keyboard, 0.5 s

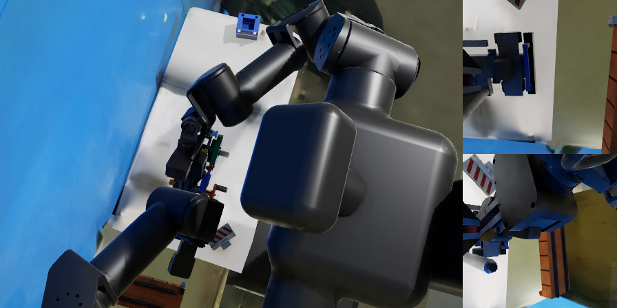R -120 1014 94, -20 65 -73, -96 1 27, 8. L -128 1047 50, -34 93 13, -89 -37 26, 13. Camera 1150, 0 98 19, 100 0 0

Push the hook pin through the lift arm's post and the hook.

R> d1 s2 z13 L> z14
